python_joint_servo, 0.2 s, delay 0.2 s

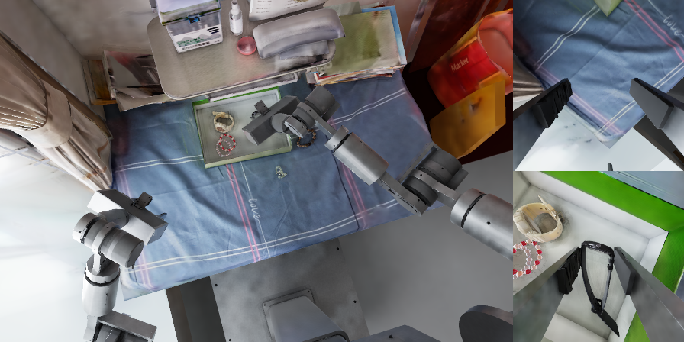R joints 139 -93 -109 -43 -1 66 12, 612 -61 67, 47 16 -87, 37 -93 3, 37. L joints 65 88 -67 -110 -10 122 5, 403 303 172, 17 -20 -97, -74 -67 0, 70. Camera 225 65 1198, 19 -6 -98, -27 -96 0
right.servo_j([2.427, -1.623, -1.910, -0.751, -0.015, 1.151, 0.201])
right.gripper.move(0.037)
left.servo_j([1.136, 1.529, -1.176, -1.921, -0.170, 2.121, 0.083])
left.gripper.move(0.070)

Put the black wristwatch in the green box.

right.servo_j([2.447, -1.605, -1.891, -0.675, 0.036, 1.080, 0.160])
right.gripper.move(0.000)
